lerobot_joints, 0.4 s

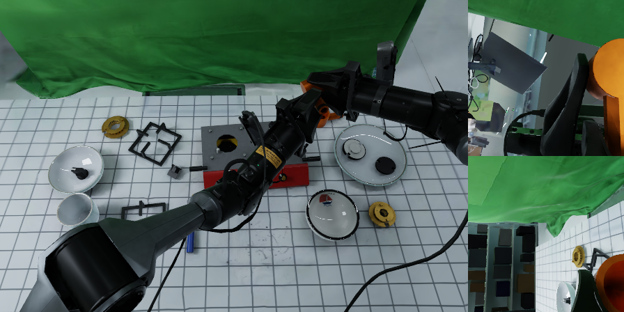R joints -2 112 -81 83 50 -29, 494 -137 235, 53 80 -28, -1 -33 -95, 36. L joints -45 123 -81 -4 -48 -105, 447 -126 238, 75 -64 17, 10 35 93, 36. Camera 89 18 676, 49 1 -87, 1 -100 0
{"right_j1.pos": -2.4, "right_j2.pos": 111.9, "right_j3.pos": -81.4, "right_j4.pos": 82.9, "right_j5.pos": 49.9, "right_j6.pos": -28.6, "right_grip.pos": 36, "left_j1.pos": -45.1, "left_j2.pos": 123.1, "left_j3.pos": -80.8, "left_j4.pos": -4.1, "left_j5.pos": -48.1, "left_j6.pos": -105.2, "left_grip.pos": 36}

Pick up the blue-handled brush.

{"right_j1.pos": -2.4, "right_j2.pos": 111.9, "right_j3.pos": -81.4, "right_j4.pos": 82.9, "right_j5.pos": 49.9, "right_j6.pos": -28.6, "right_grip.pos": 0, "left_j1.pos": -45.4, "left_j2.pos": 118.7, "left_j3.pos": -70.2, "left_j4.pos": -4.1, "left_j5.pos": -54.1, "left_j6.pos": -105.6, "left_grip.pos": 37}
